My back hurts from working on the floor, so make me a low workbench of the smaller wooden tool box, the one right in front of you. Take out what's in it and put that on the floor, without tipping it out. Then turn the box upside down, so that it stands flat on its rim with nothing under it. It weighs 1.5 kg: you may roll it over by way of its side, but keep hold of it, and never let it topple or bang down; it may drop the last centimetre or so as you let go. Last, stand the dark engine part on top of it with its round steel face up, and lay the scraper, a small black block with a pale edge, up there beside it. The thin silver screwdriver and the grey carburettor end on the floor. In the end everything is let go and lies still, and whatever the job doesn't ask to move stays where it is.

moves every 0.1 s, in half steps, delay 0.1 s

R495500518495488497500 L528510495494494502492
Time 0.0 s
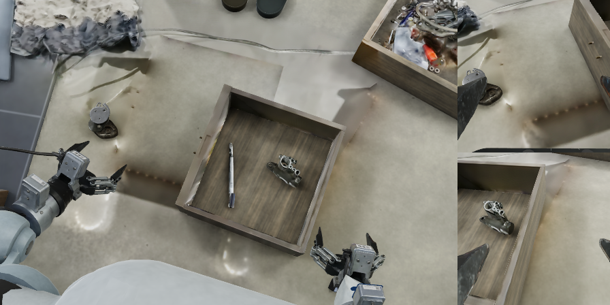C574 R560747280509560579599502487102e549667138 L434744323542559569585501448102e381659192

R492500536492476496500 L556518493487488504493
R496492541496480495500 L563510493489492499495
R497494539494482495492 L564506497491492499491
R490498541492474496492 L563518493487488504492
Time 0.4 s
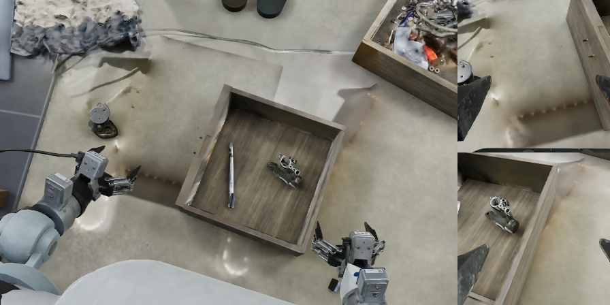C574 R558748285500564576600499500101e557671142 L441747321535565567589500454094e385664192

R495492539496480495494 L563508495492492500494
R497496537494480495494 L562506497492492500491
R487500540492474496500e580520557 L563518493486488502492
R497496539496480495500e572514551 L561508496491492499495
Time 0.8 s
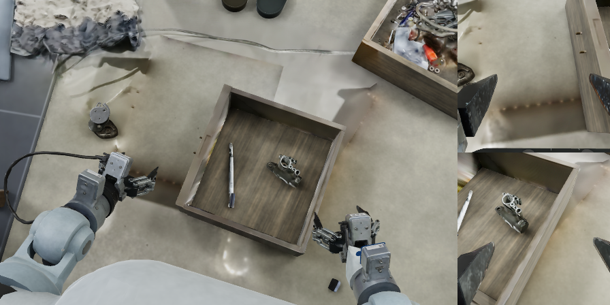C574 R556747292490569572599497517092e569676150 L452751320527572563592499461083e392672192

R493500538494478495495 L562508497492492500491e526538523
R488506542490472495495 L563518493487488504492e533546532
R496498541494478494500 L565512494489492499495
R495502539494478495495 L563512495489492499491
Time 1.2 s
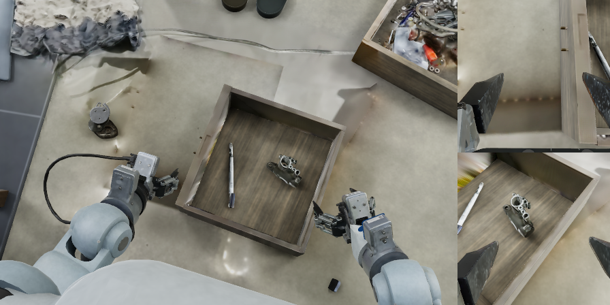C574 R555747300480573566594495533086e584678162 L464755318521578559595497469074e399681197

R489512539490472495500e574500584 L563518493487488504492e492538576
R499508536494480494500e565494574 L561512494490494501495
R494510533494480494495 L560514496490496503491
R484520530490474495495 L562522491487488504492
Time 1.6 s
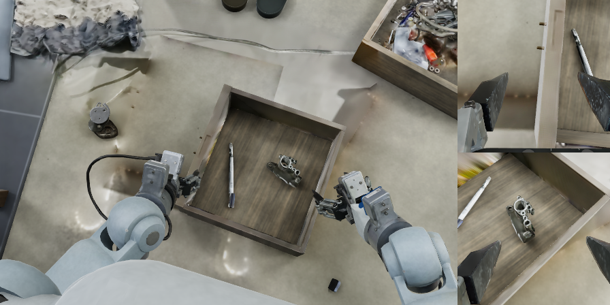C574 R553749306472577558587495548082e595679176 L474758317516583553597496477065e402688207

R493512531492480496500 L558514497492494502495
R496516526494482495495 L559516494490494501490e538534553
R491522524494480495500e531492566 L562524491485488505490e556538558
R491522526494480495500e530490568 L572520496487488504493
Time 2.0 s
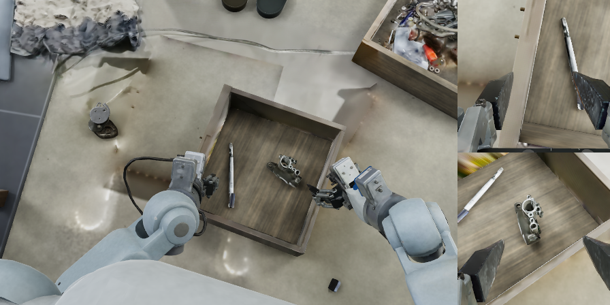C574 R550753311466581549579496562076e601679189 L485762315509588546599497485054e409695218

R491524524492480494495 L565522499488490502491
R489526520492480494500 L547526498488490502492e554522540
R489524518495484497500 L537524499490492503495e535516546
R494518514497490497500 L528516502495496504500
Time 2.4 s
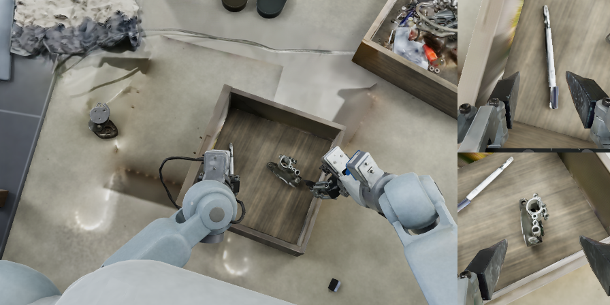C574 R548757315462584539569497572070e605678202 L496767315504592539600498493044e422701225

R495518510497490497500 L517516501494496502495
R490516509497490499500 L509516503494496502495e496504541
R494516508497492499500 L506514505e483502552
R494514506497492499500e506494527 L503508510501500502500
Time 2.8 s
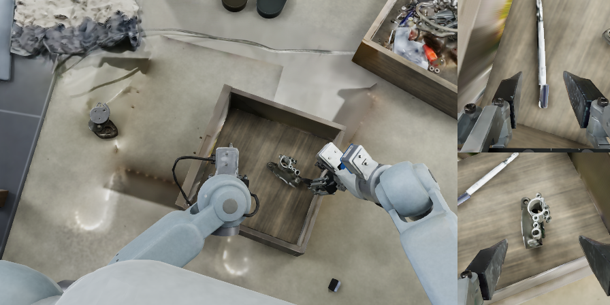C574 R546761317461585535564498577070e605679208 L500770315502594535600499497039e425703231

R494514508497492499500e506494527 L504510501498498501500
R496512508497494499500 L503510501e487498540
R495512506497494499500 L505510503496498501500e483498552
R495510504499494498500 L500508508
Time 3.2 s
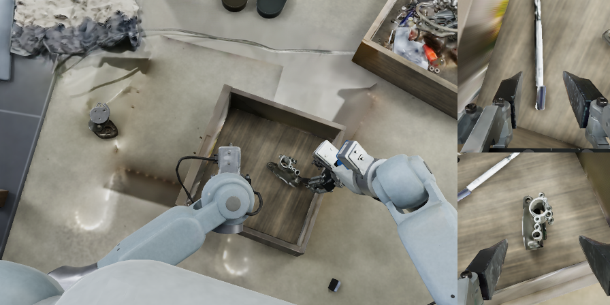C574 R545764318460586531560499580070e605678212 L501772315502594534600499498039e423702237

R497506505 L504504505
Le494498514
Le493498513
hold
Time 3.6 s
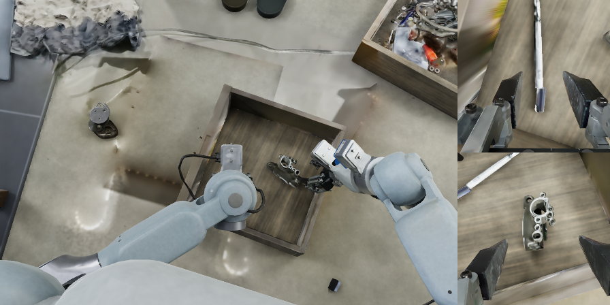C574 R545765318460586530558499581070e605678214 L502773316501594533600499498039e422702242

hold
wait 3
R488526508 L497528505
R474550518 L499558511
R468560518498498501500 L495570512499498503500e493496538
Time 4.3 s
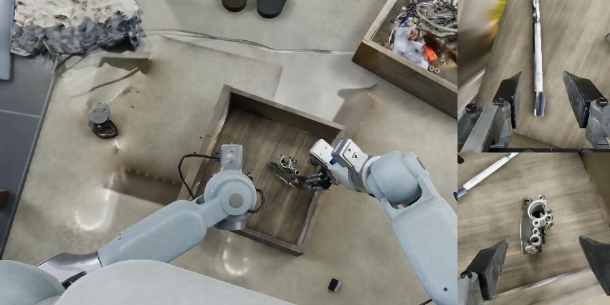C574 R543768320460586531558498581070e603680215 L502776317502594534600499498039e422702243

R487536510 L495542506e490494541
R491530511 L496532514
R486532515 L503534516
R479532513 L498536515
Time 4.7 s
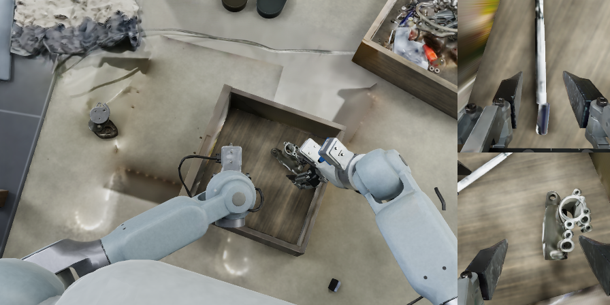C574 R539776323459586530557499582070e598684220 L501785319501594533600500499039e421701249

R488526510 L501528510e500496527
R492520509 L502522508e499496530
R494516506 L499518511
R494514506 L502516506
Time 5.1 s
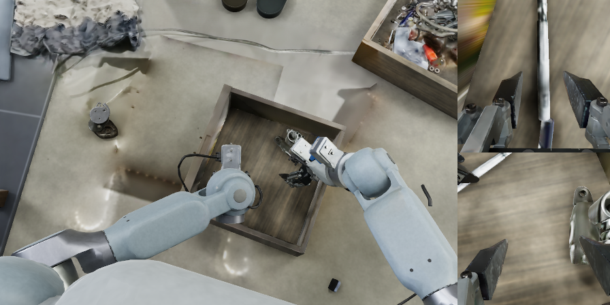C574 R536781324459586529557499582070e595686222 L501791321500594533600500499039e421701253

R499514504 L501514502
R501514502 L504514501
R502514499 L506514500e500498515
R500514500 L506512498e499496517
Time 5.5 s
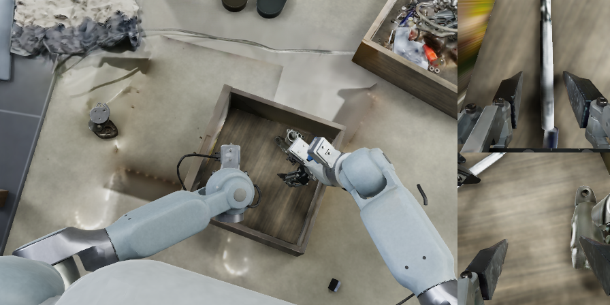C574 R535783325459586530557499582070e593687224 L501794322500594533600500499039e422701254

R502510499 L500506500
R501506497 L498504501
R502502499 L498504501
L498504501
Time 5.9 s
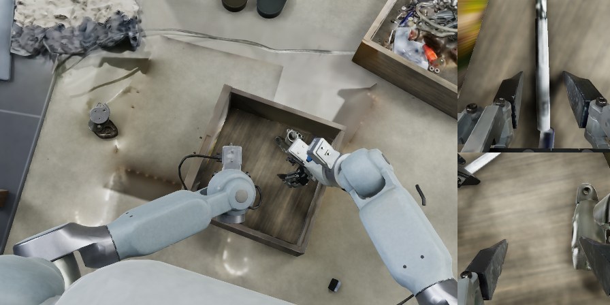C574 R535785325459586530557499582070e593687224 L502795322500594533600500499038e421700256

L498504501
L498504501
L498504501
L498504501
L498504501
L498504501
L498504501
L498504501
L498504501
R499474496 L498504501500500500462
R498446494 L498504501500500500462
R501434504507506502500 L494504500501498502474
R506436513514512506500 L496504499501498502489
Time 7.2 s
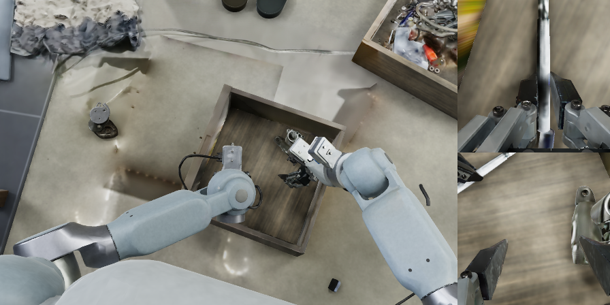C574 R535779325460586530558498581070e595686222 L502795322501594533600499499012e421700256

R527466525517516507500 L496502499500500500489
R546490540521520508500 L497502499500500500489e493496513
R544500534516518505500 L497502499e494496514
R531518532509514503500 L497502499
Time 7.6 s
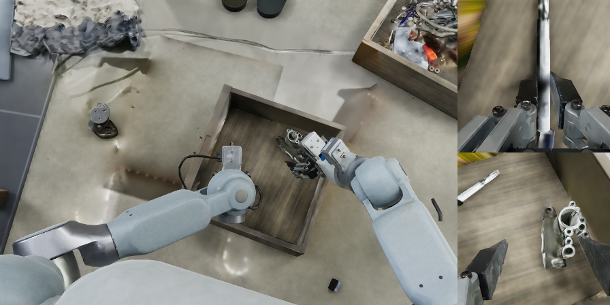C574 R541772331461579546567490574070e595687215 L502795322501594534600499499012e421700257

R516524545510512505500 L497502499
R510520531506508505500 L497502499
R500520521 L497502499
R489520526 L497502499
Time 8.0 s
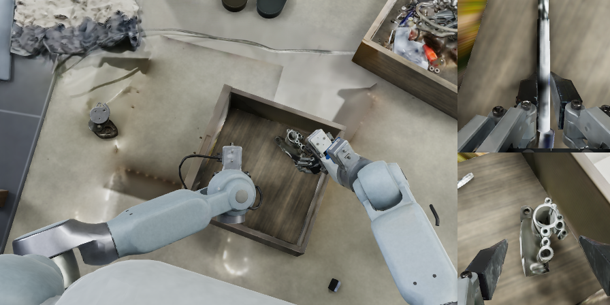C574 R544777337462576553572488569070e592689215 L502795322501594534600500499012e421700258

R486520528 L497502499
R489518520 L497502499e494496514
R492514515 L497502499e495494516
R492510513 L497502499
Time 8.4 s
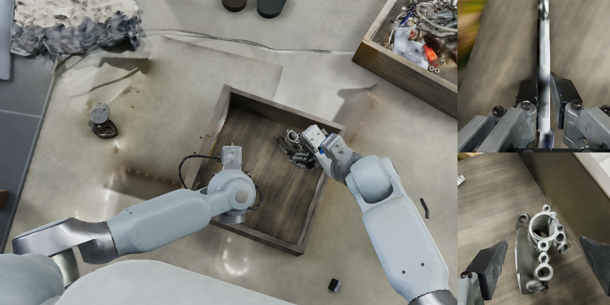C574 R541781341462576553572489568070e589691220 L502795322501594534600500499012e421700259

R495506512 L497502499
R500508506 L497502499
R501510504 L497502499
R501512502 L497502499
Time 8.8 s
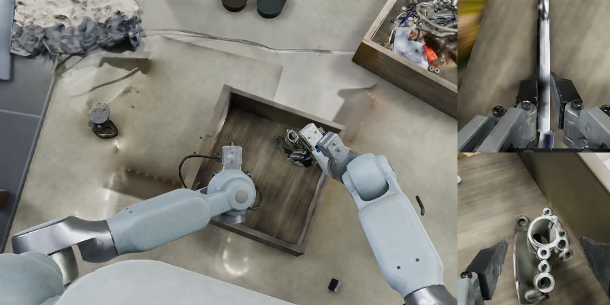C574 R540783342462576553572489568070e587691221 L502795322501594534600500499012e420699259

R499512503 L497502499
R499506504 L497502499
L497502499
R501496504 L497502499
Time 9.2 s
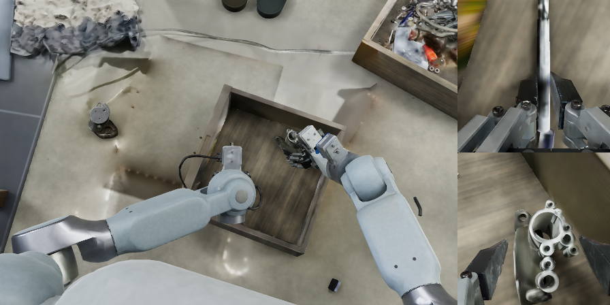C574 R540785342462576553572489568070e586692222 L502795322501594534600500499012e420699260

R499496504 L497502499
R499496504 L497502499
R501496502 L497502499
R500498500 L497502499
L497502499
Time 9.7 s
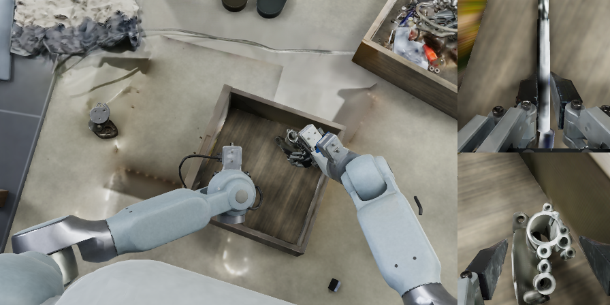C574 R540785343462576553572488568070e586692222 L502795322501594534600500499012e420699260

L497502499
L497502499
L497502499
L497502499
L497502499
R500502500500500500460 L497502499
R500502500500500500460 L497502499
R500500500500500500460 L497502499
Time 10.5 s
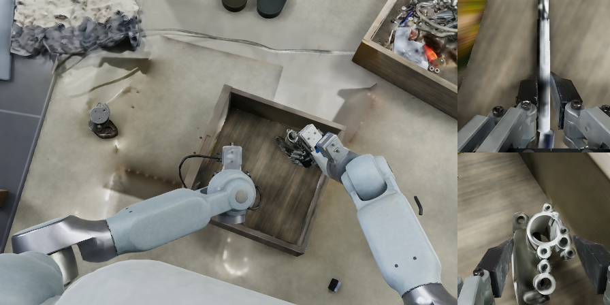C574 R540785343462576553572488568049e586692222 L502795322501594534600500499012e420699260

R498500501500500500460 L497502499
R500500500500500500471 L497502499
R500500500500500500471 L497502499
R500500500500500500471 L497502499
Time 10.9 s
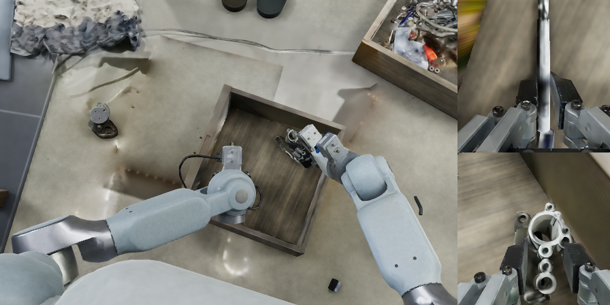C574 R540785343462576553572489568030e587691222 L502795322501594534600500499012e420699260

L497502499
L497502499
L497502499
L497502499
L497502499
L497502499
L497502499
L497502499
L497502499
L497502499
L497502499
L497502499
L497502499
R500464500 L497476499
R500430500 L497448499498502501490
R496396508 L511418501501508497490
R492382509 L518402505503510495490
R498380507 L512404505501510496490
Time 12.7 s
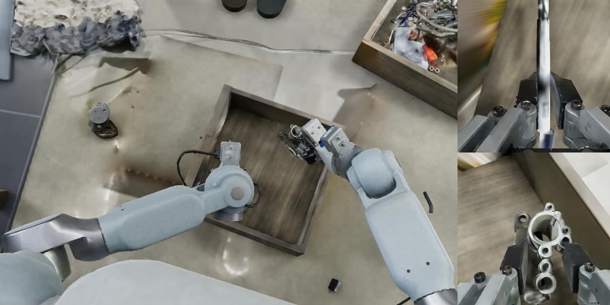C574 R541772342463577552572489568030e591689219 L499785321499594533600502496012e416698260

R502382508 L509410508501512496490
R520400504504502501490 L493424513503512495490
R533416498504506501490 L481436514503512495490
R551444490502508499490 L464454513501514497490
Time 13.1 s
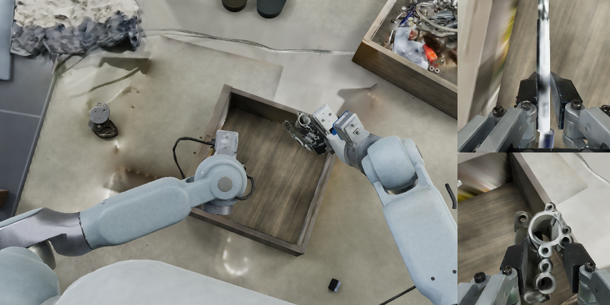C574 R544752342463576553573489567030e598685216 L497770322503595533599501487012e410695263

R560464485502508499490 L456466514501514497490e428450537
R549480489500508500490 L468478510501510497490e440452542
R551492488501508502490 L469484514501510497490
R558496486501508502490 L463492509499512496490
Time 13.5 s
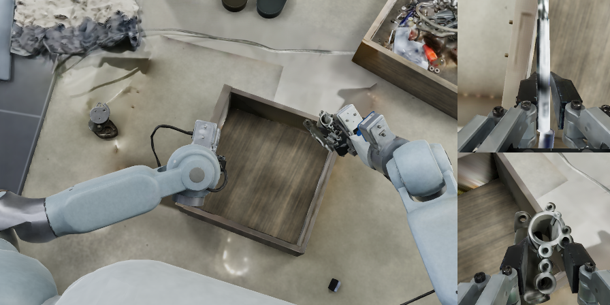C574 R554746339466576555577488563030e603681211 L488765325506594532598501479012e397686268

R576502483500512500490e528472468 L444496515502512499490
R572500484500512500490e526470469 L449496512501512497490e439438525
R574504481499510498490 L450498509499512498490e442432529
R570504482500510500490 L450498514500512500490
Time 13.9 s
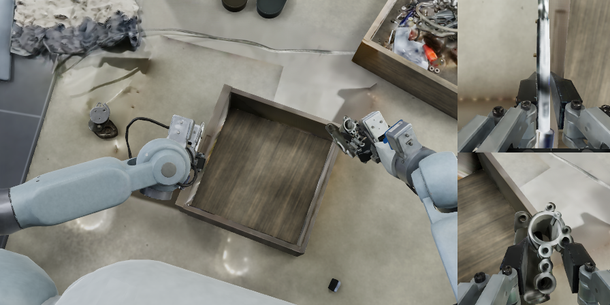C574 R568746335470576557581488558030e607676205 L476766327509594532596500471012e386676270

R545502490503506501490 L475496508500508500490
R545508490503506501490 L475504506501508497490
R557516487500508500490 L467510508501512496490e469450514
R563518487499510498490e516480485 L454514508500510500490e470450518
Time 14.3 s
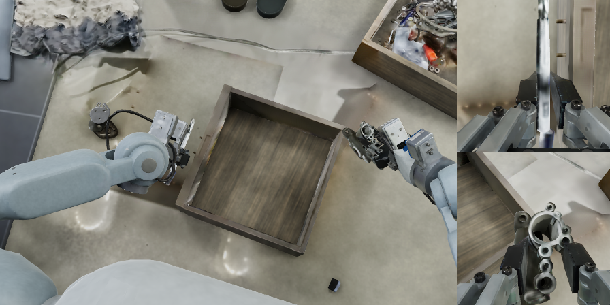C574 R578748333473576559584488554030e609674201 L469767329512594531593500464012e379668272

R550530491500508500490e510486491 L465522509500510500490
R545548488500506500490 L471534507500512500490
R532540490 L474528504500508500490
R519548492 L485532500500506500490
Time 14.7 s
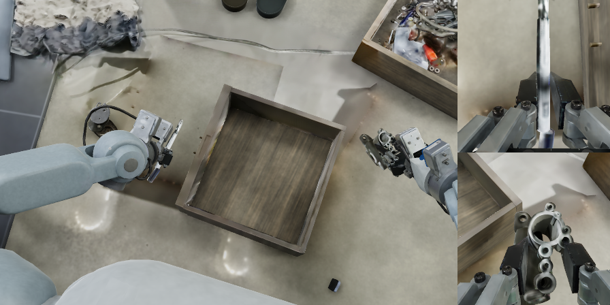C574 R589755330476576561586488549030e610672199 L460772331514594531590501457012e374661274

R510560499501502502490 L492542500499508498490e505496515
R509566495 L492546496497508499490e508496519
R506564498 L496546501500508500490
R505564503 L505550503499506498490
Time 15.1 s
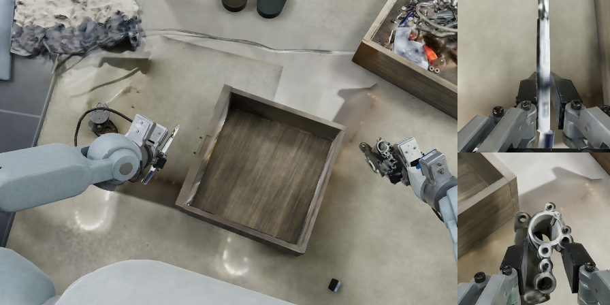C574 R591767329476576561587488548030e607676200 L457781332515594530588501453012e375661275

R501562502 L509550495499506498490
R503546501 L506536498
R503536503 L508528498499504498490
R504530505 L511524496
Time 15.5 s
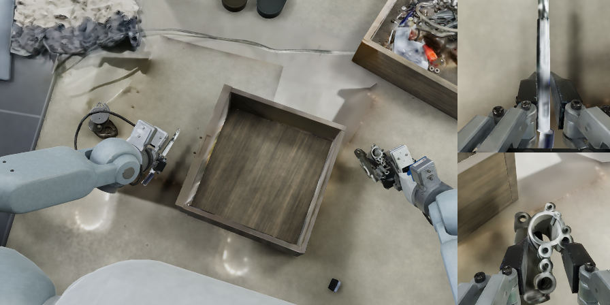C574 R591778329476576561587488548030e604680203 L456790332516594529586501450012e378664276

R501526504 L510520497
R501520504 L512516498
R499516504 L514512498e509502514
R499512504 L513510496e509498516
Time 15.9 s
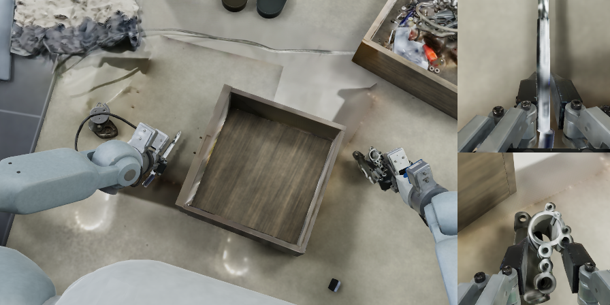C574 R591783329477576561587488548030e602682205 L456794332516594529586501449012e379666276

R499512504 L513508500499504498490
R501510504 L513508500
R501510504 L513508500
R499508504 L514504498
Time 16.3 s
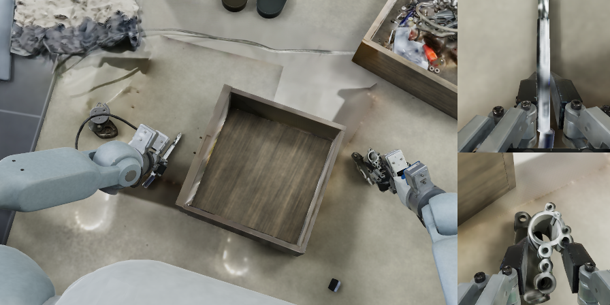C574 R591786329477576561587488548030e601683207 L456796332516595528585501448012e380666278

R497502505500500500537 L514500498499500498527
R499498504502500499537 L514498498499500498527
R499496504502500499531 L516498497501502497521
R499498503500500500512 L514498498501502496506
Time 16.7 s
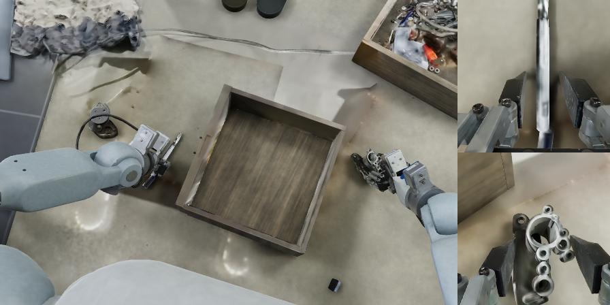C574 R591787330477576561587488548059e600683207 L456797332516595529585501448034e381666278

L513498496
L508498498
L506498500
L504498501
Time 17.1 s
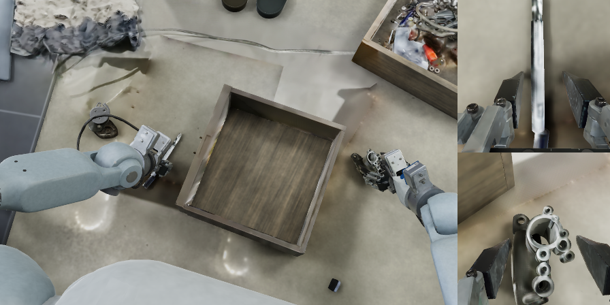C574 R591787330477576561587488548065e600683207 L457797331517594528585500447037e381666278

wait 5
R500480500 L500486500
R500460500 L500472500
R502450499 L497460503
R499452496500502500500 L499456504501498502500
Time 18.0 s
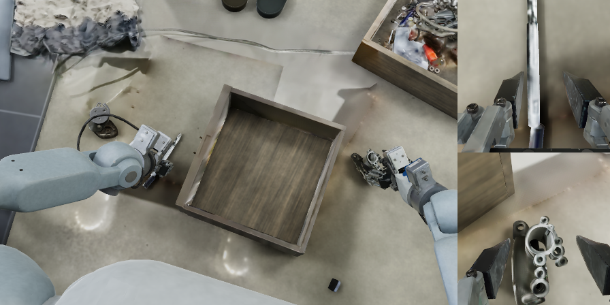C574 R591782330477576561587488548065e602681205 L458793331518594528585500447037e380665278

R497454497494510502500 L499450504499496503500
R497454497490516501500 L503446503496496501500
R496456501490514501500 L500444508
R496464501490514503500 L502446508498498501500
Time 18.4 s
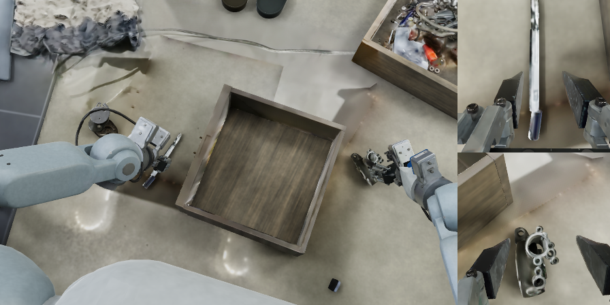C574 R591773329482579558591491541065e604679202 L457784331516595526586500449037e377660278

R496474499492514502500 L506454506498496501500
R490478501494512502500 L512458513498496501500
R480486498490514503500 L515464516496496501506e506484525
R480486498488516502500 L518466524499496503506e510484531
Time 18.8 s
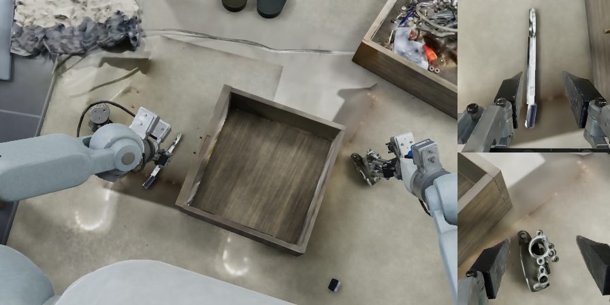C574 R591768329487583554595494532065e605678203 L459776331515596524587499451038e376658280

R475486499488518502500e563436541 L523470526499496503506
R478488496487516498500 L534474523496496501500
R472492492485516498500 L543476531496496501500
R466494492483520499500 L544478539497494503500e539506544
